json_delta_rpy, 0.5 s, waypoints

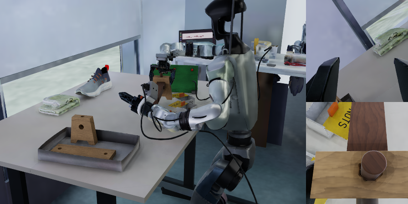R 305 -34 140, -23 68 -69, 95 31 0, 76. L 304 255 160, 96 -23 17, -10 -82 -56, 45. Camera -339 1240 549, 45 -83 -33, -88 -47 0

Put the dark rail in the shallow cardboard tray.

{"right": {"position": {"x": -1.1, "y": 0.5, "z": 0.6}, "rotation": {"roll": 0.0, "pitch": -0.2, "yaw": -0.1}, "grip": 0.41}, "left": {"position": {"x": -31.9, "y": -74.6, "z": -40.5}, "rotation": {"roll": 27.7, "pitch": -10.3, "yaw": -22.0}, "grip": 0.55}}
